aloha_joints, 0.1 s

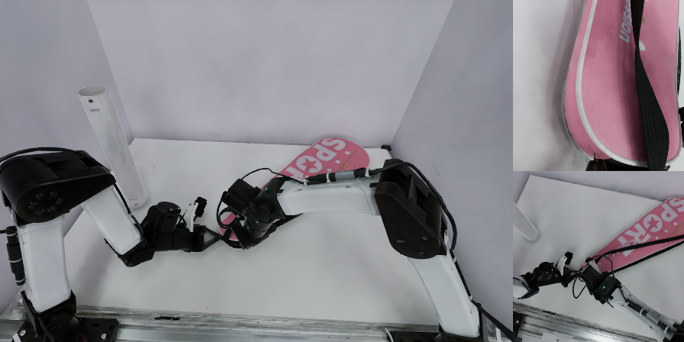R joints 62 129 97 -40 8 24, 253 31 42, 26 21 -94, -61 80 1, 17. L joints -39 110 23 54 17 -35, 267 124 22, 43 -74 -52, -42 -67 61, 0. Camera -174 7 670, 75 1 -66, 3 -100 2
[-0.682, 1.915, 0.403, 0.940, 0.301, -0.605, 0.00, 1.077, 2.245, 1.691, -0.706, 0.139, 0.411, 0.18]

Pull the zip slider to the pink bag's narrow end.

[-0.682, 1.915, 0.403, 0.940, 0.301, -0.605, 0.00, 1.111, 2.279, 1.757, -0.749, 0.145, 0.434, 0.11]
